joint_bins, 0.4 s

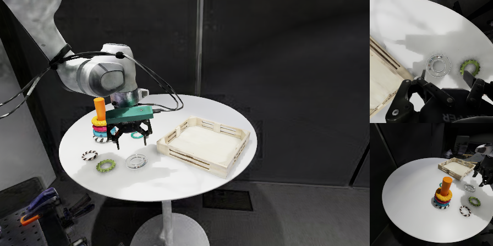R joints 8 15 4 -139 -4 153 -45, 476 92 85, -1 -4 -100, -88 48 -1, 88. Camera 189 -478 520, 61 63 -48, 72 -69 0

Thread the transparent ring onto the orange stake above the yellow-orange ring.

127 137 129 129 124 137 131 254
